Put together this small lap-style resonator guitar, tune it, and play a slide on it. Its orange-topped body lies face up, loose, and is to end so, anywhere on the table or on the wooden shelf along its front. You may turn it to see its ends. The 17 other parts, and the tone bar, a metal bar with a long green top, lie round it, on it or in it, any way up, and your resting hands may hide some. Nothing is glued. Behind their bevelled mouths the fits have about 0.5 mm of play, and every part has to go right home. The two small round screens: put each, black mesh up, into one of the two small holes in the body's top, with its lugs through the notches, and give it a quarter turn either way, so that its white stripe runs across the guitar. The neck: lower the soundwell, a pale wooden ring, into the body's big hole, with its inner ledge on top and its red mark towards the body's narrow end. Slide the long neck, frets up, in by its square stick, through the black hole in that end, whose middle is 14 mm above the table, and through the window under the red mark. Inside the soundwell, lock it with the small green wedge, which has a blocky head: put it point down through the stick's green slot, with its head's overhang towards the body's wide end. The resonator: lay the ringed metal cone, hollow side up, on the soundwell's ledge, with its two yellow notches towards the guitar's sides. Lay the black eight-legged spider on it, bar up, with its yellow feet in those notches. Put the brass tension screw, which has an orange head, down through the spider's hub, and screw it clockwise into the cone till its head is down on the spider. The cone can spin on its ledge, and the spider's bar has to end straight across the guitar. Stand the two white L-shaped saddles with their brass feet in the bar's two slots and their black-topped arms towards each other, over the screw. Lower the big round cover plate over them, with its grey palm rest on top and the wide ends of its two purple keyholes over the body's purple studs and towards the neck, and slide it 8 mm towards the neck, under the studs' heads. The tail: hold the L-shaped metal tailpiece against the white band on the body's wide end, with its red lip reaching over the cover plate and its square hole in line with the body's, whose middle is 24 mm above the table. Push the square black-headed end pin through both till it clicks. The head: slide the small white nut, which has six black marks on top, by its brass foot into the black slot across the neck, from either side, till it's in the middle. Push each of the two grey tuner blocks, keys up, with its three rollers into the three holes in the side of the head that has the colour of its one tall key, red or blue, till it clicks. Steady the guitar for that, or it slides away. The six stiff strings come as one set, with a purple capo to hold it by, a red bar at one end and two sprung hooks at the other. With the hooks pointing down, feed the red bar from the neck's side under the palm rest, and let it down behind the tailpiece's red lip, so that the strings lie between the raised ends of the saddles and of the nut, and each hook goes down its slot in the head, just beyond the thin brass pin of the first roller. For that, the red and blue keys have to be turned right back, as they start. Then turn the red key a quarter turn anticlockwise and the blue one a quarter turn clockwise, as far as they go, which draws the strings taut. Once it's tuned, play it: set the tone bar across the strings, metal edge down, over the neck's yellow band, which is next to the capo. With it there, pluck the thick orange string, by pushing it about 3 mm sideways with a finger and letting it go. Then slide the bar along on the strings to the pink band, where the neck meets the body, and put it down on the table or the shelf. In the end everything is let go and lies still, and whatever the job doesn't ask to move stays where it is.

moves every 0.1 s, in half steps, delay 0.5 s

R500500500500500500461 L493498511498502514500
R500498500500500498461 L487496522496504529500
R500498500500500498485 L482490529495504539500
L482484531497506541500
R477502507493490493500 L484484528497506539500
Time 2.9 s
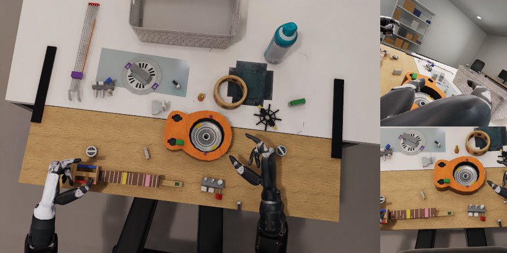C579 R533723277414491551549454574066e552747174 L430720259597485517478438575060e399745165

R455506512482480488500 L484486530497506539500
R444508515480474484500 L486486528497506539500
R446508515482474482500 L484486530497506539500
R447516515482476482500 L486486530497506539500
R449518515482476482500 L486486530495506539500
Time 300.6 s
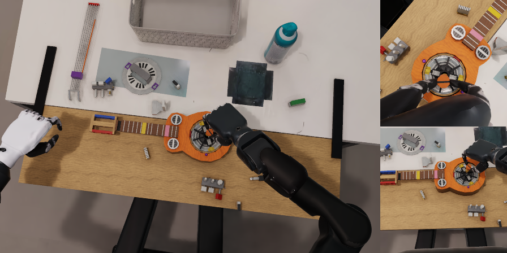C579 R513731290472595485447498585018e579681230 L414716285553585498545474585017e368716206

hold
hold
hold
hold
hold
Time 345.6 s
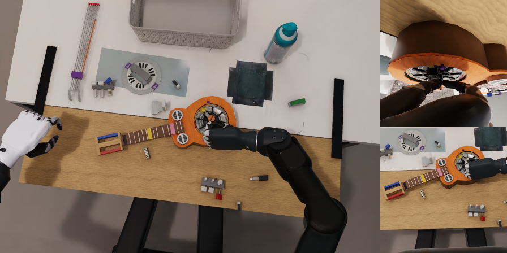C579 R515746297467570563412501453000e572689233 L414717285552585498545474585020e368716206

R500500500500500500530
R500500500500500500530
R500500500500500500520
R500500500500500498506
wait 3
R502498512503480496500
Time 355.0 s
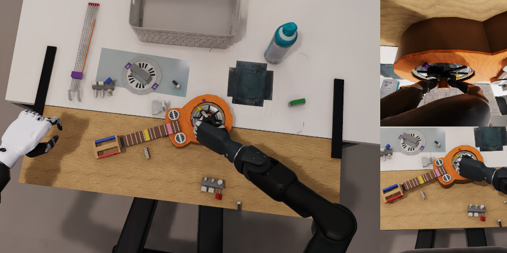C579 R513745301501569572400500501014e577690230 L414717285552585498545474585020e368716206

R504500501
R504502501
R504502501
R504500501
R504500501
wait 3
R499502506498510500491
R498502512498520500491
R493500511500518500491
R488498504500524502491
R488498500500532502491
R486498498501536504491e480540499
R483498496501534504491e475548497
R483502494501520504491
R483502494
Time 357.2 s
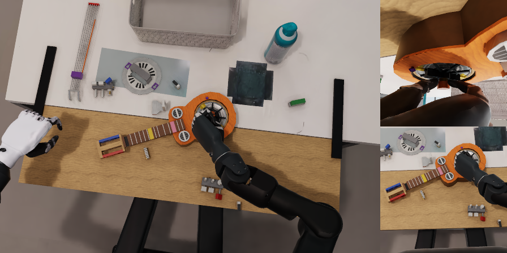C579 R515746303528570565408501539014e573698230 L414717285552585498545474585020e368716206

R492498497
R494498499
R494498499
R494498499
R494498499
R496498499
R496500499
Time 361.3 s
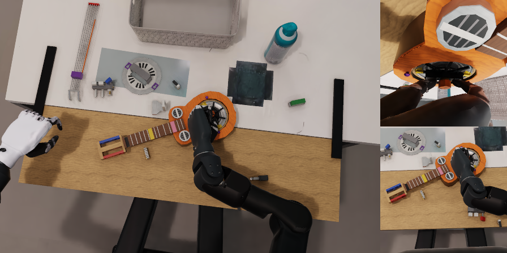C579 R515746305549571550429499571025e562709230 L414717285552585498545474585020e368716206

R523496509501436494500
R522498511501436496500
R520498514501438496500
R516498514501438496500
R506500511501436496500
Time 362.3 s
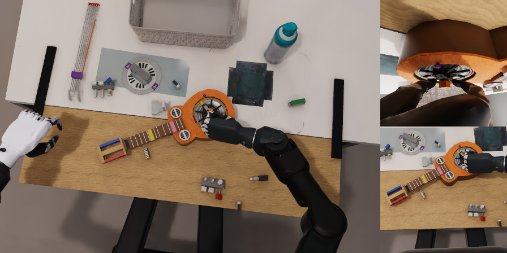C579 R517746305475570567406499466025e573694232 L414717285552585498545474585020e368716206

R496498501
R496496501
hold
hold
hold
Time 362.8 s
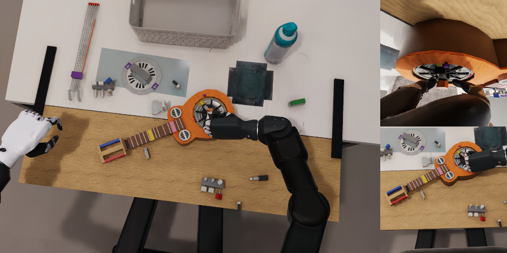C579 R516746305468570564413505451025e564691237 L414717285552585498545474585020e368716206

hold
hold
hold
hold
hold
hold
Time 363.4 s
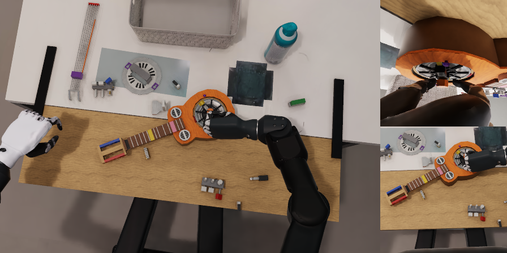C579 R516745305468569565413506451025e564691237 L414717285552585498545474585020e368716206

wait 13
R500500500500500500472
R500500502500500500472
R500500500500500500493
hold
hold
hold
hold
hold
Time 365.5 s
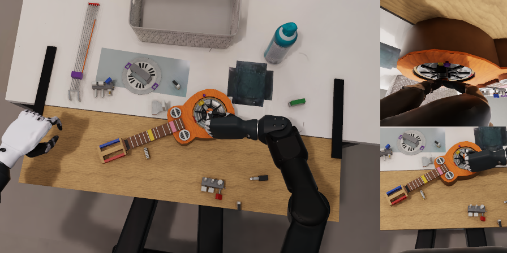C579 R516745305468569565413506451000e564691237 L414717285552585498545474585020e368716206

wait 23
R500500500500500500530
R500500500500500500530
R500502502500500500521
R503502504500502500506
hold
hold
hold
hold
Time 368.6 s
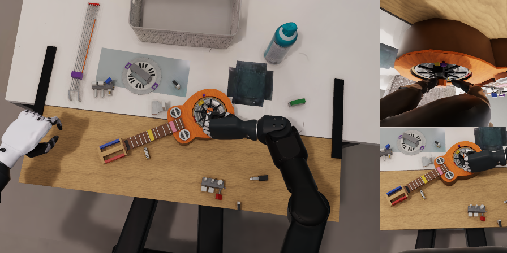C579 R515745305467569564413505450023e564691238 L414717285552585498545474585020e368716206

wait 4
R500500500500500500472
R500500500500500500472
R500500500500500500493
hold
hold
hold
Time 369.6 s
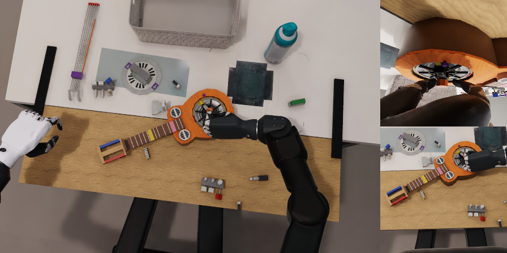C579 R515745305468569564413505451018e564691238 L414717285552585498545474585020e368716206

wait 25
R500500498500500500530
R500500500500500500530
R502500502500500500521
R502500502500500500506
hold
hold
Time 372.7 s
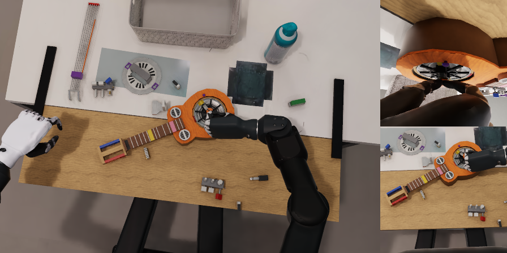C579 R515745305468569564413505451004e564691238 L414717285552585498545474585020e368716206

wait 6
R500500500500500500472
R500500500500500500472
R500500500500500500493
hold
hold
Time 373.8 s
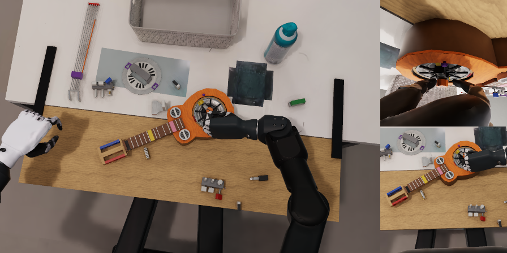C579 R515745305468569564413505451025e564691238 L414717285552585498545474585020e368716206

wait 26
R500500500500500500530
R500500500500500500530
R500500500500500500521
R500500500500500500506
hold
hold
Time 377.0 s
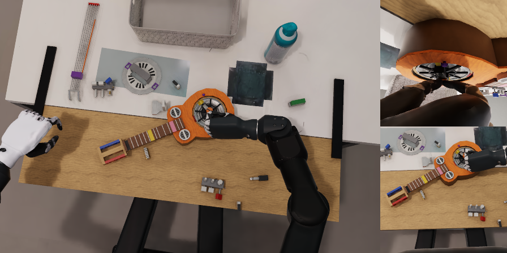C579 R515745305468569565413505451004e564691238 L414717285552585498545474585020e368716206

hold
R487498496509486489500
R487498496509486489500
R488494498505492495500
R496496501
R496496501
R496496501
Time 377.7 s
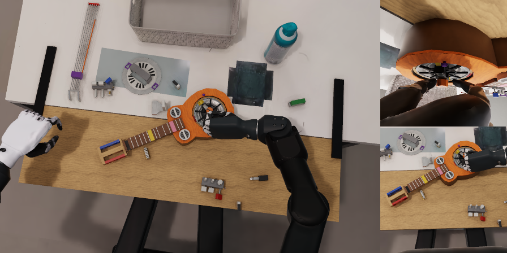C579 R516745305468569565414507450025e564690238 L414717285552585498545474585020e368716206

R496498501
hold
Re495492505
Re495492505
hold
R498500500500500500472
R498500500498502502472
R498500498498500502493
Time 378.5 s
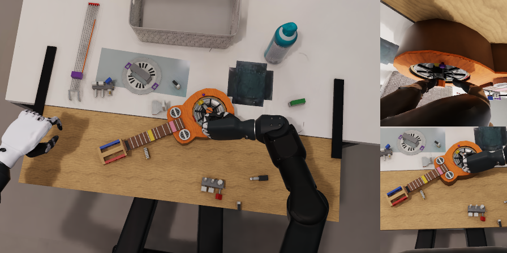C579 R514745304467568565416511446025e563689238 L414717285552585498545474585020e368716206

R504502499
R506502501
R506500501
R504500501
hold
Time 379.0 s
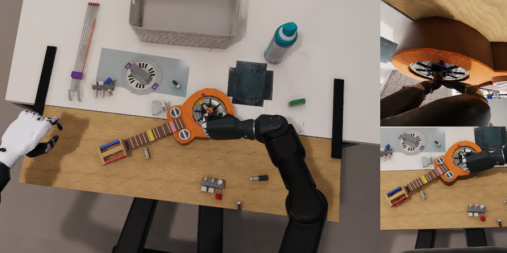C579 R514745304467568565416511446000e563688239 L414717285552585498545474585020e368716206

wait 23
R500500500500500500530
R500500500500500500530
R500500500500500500521
R503500504500502498506
R503500504
R503500504
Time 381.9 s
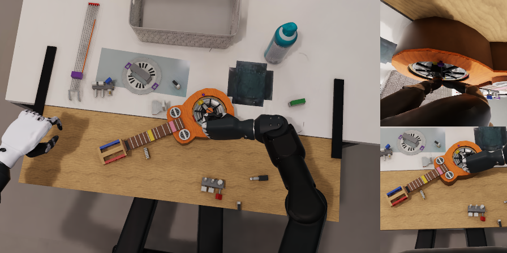C579 R514745304467568565416511446004e563688239 L414717285552585498545474585021e368716206

hold
hold
hold
hold
hold
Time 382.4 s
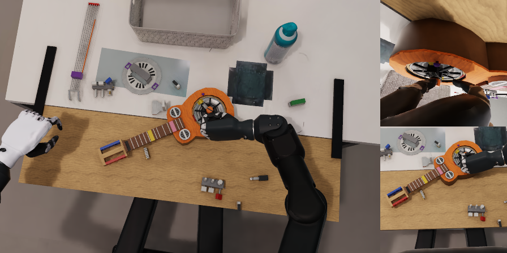C579 R513745304466568565417511445025e563688239 L414717285552585498545474585021e368716206

hold
R500500500500500500473
R500500500500500500473
R498500498500498502492
R497500494
R497502496
R497500496
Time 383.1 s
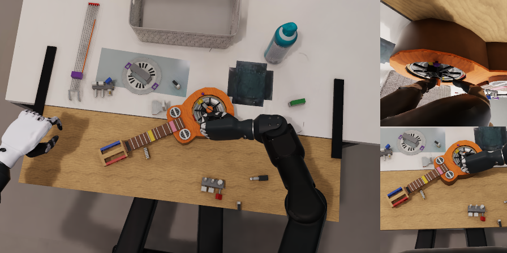C579 R513745304467569565417511446018e562688239 L414717285552585498545474585021e368716206

hold
hold
hold
hold
hold
hold
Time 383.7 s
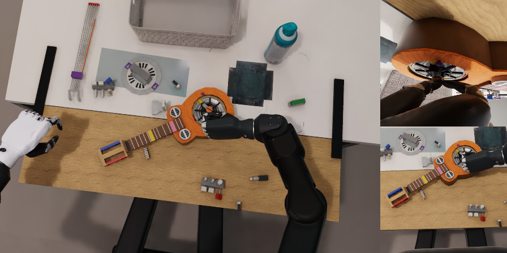C579 R514745305467568565416511446000e562688239 L414717285552585498545474585021e368716206

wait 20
R500500500500500500530
R500500500500500500530
R500500500500500500521
R500500502500500500506
hold
hold
hold
R502492500
R504482497
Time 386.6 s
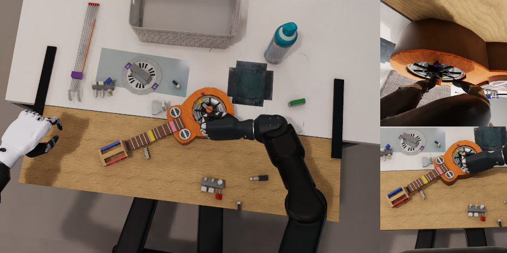C579 R513745304466568565417511445025e563688239 L414717285552585498545474585021e368716206

R507466493
R509452491
R509464495
R508482499
R502494500
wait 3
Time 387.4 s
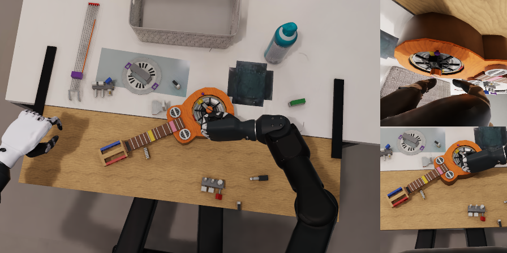C579 R514739303466568565417511445025e567684238 L414717285552585498545474585021e368716206

hold
hold
hold
R502504502497512504506
R505508505495524511506
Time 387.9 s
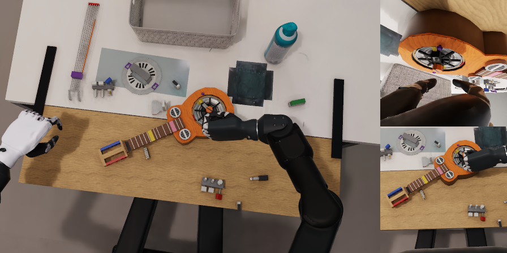C579 R514738302466568565417511445025e568682237 L414717285552585498545474585021e368716206

R508510501494528515505
R510514499492528517500
R508512499492526517500
R506514501492526517500
R503512504494520515500
R501514506496514513500
R499512508495510511500
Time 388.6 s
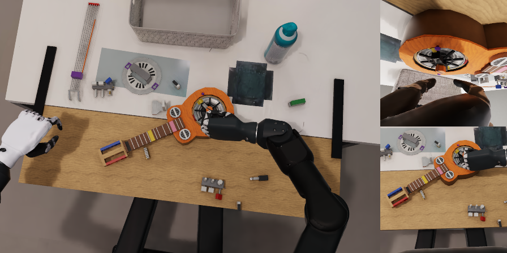C579 R515738304472568568409503459028e571684235 L414717285552585498545474585021e368716206

R499508506497506506500
R494504503
R494500501
hold
hold
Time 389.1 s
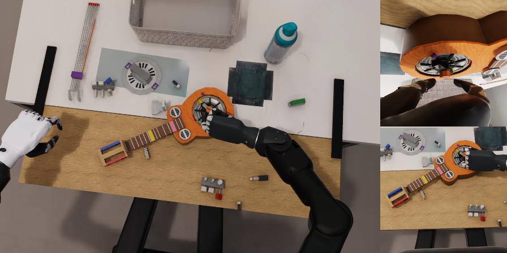C579 R516741305476569568403490476028e575688232 L414717285552585498545474585021e368716206

hold
hold
hold
hold
hold
R495504505502500500500
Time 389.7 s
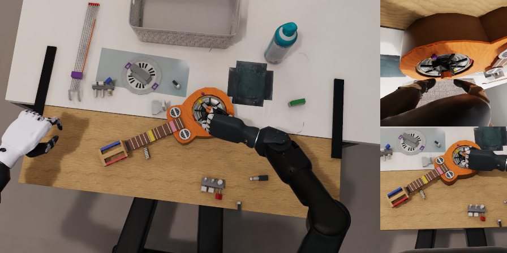C579 R516742306476569568403488478028e574689232 L414717285552585498545474585021e368716206

R487506508
R483506508502496500500
R487502506
R491504507
R493506509
R493506509
R495506507
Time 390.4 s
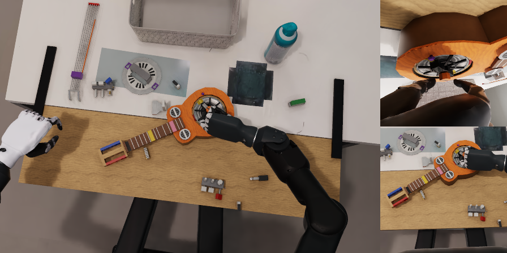C579 R515743307476569568403488478028e573690233 L414717285552585498545474585021e368716206

R494508503
R496506501
R498502498
hold
hold
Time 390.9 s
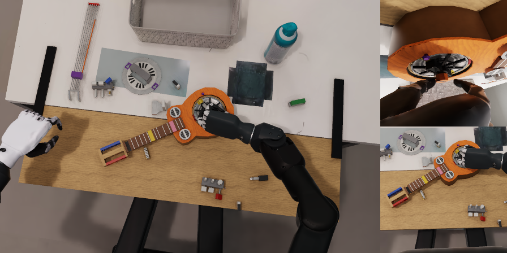C579 R513744309475569569403488478029e569692234 L414717285552585498545474585021e368716206

R498500498502498500469
R500500498502500500469
R498500498500500500487
R498500500500500500487
R498500500500500500487
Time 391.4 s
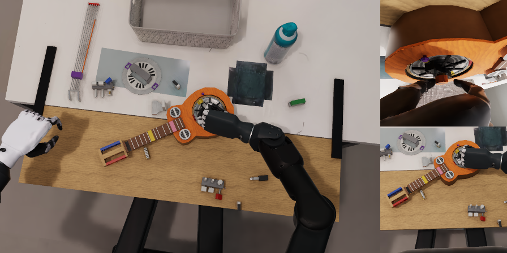C579 R513744309476569569403488478029e568693235 L414717285552585498545474585021e368716206

hold
hold
hold
hold
R497502490500506500490
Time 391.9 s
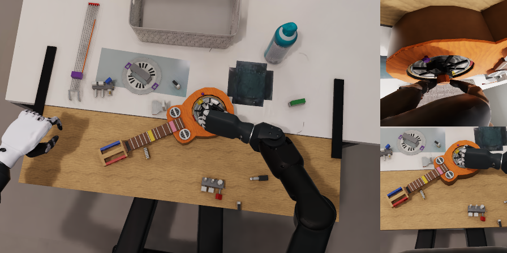C579 R513745309476568569403488478018e569693234 L414717285552585498545474585021e368716206

R497506480498514500490
R494506469498514500490
R493508463496512501490
R491506463496512503490
R491506465498512502490
R492506467498510502490
R492506471496508501490
R493506475496508501490
R491506477498508500490e512522482
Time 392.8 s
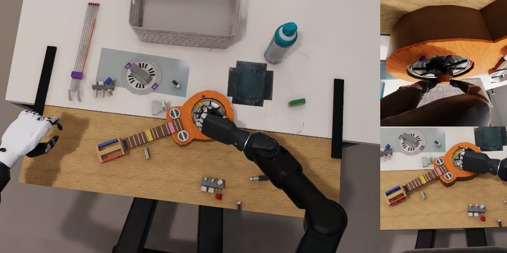C579 R513744306486568572401489490018e574692232 L414717285552585498545474585021e368716206

R491506475498508502490e514528480
R492510473496508503490
R493506481
R494506487
R495506491
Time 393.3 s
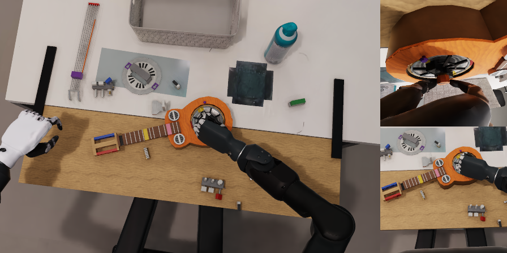C579 R512744302494568573401489501018e578692229 L414717285552585498545474585021e368716206

R495506493
R495506493
R495506493
R495504493
R497504494
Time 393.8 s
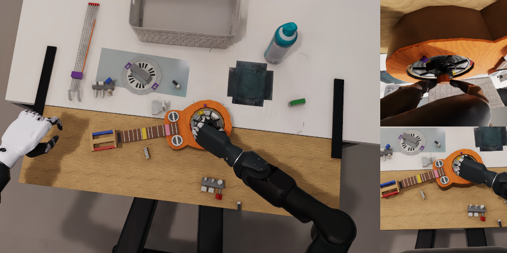C579 R512745300497569573401489507018e579695226 L414717285552585498545474585021e368716206

R497506496
R497504496
R498504498
R496504488498506500490
R495506480498512498490
R494506472498514498490
R496508472498514500490e505532479
R496508472498514500490e505540475
R499510474496516503490
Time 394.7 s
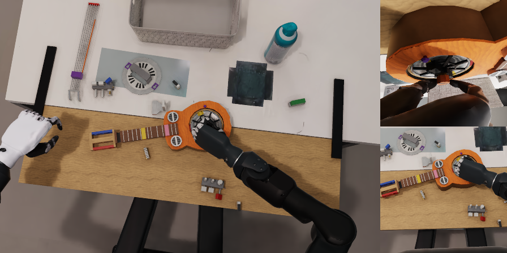C579 R512745299497569573401488507018e579696226 L414717285552585498545474585021e368716206

R499508476496514503490
R497506480498514500490
R500506484498510500490e498532482
R498506484498510500490e497536480
R502508484496514503490
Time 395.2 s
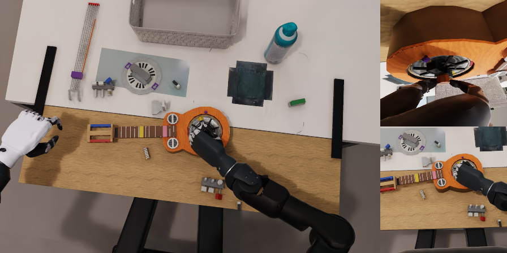C579 R510745294506568573402489519018e580700223 L414717285552585498545474585021e368716206

R500506484496512503490
R501506492498506500490
R504506497e499512492
R504506499e499510494
R504506499
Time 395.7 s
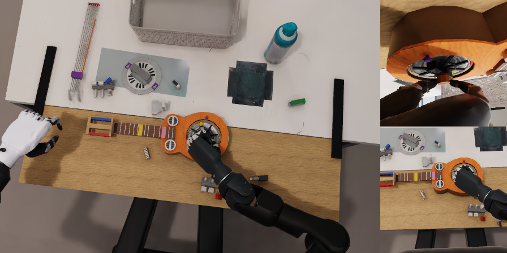C579 R510745290513568572404489528018e580706220 L414717285552585498545474585021e368716206

R504506499
R504506499
R504506501
R504506499
R502502500498518500490
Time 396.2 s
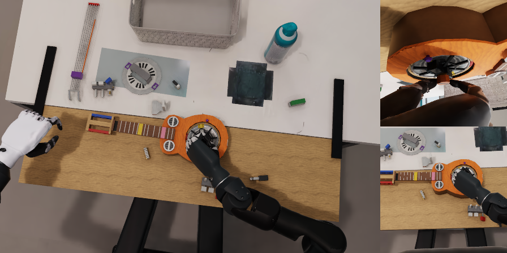C579 R509745288515569571405489530018e579709219 L414717285552585498545474585021e368716206

R500500500500534500490
R498500498500540502490
R498500500500540502490e445558493
R498500500498540502490e438560492
R500504498499542504490
R498500500499542504490
R496498503501542504490
R497498504501542504490e416548489
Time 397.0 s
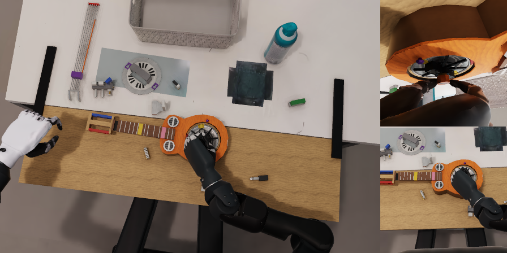C579 R510745288530568567414489549018e572714220 L414717285552585498545474585021e368716206

R496498503501542504490e411552481
R496504499499544506490
R496502501499542506490
R496500503499526506490
R496504501499512506490e466516484
